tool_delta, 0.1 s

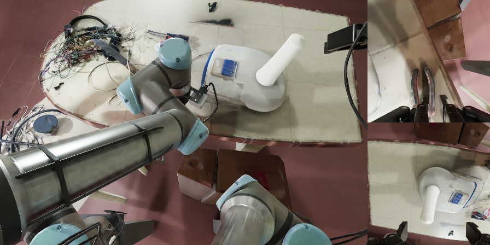R 322 341 301, 0 88 48, -100 1 -3, 87. L -20 702 334, 0 100 0, -53 0 -85, 20. Camera 772, 0 92 39, 100 0 0

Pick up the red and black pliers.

L499499502500500500501
